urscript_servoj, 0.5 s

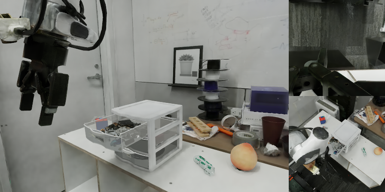R joints 1 -21 -8 -144 5 109 -12, 349 -15 235, -24 16 -96, -4 98 18, 88. Camera 230 -414 339, 74 64 -19, 65 -76 -4
servoj([0.0147, -0.3740, -0.1377, -2.5157, 0.0811, 1.8982, -0.2121])
rq_move(1)

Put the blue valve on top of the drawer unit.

servoj([0.0479, -0.0759, -0.0493, -2.1825, 0.0041, 2.0881, -0.0268])
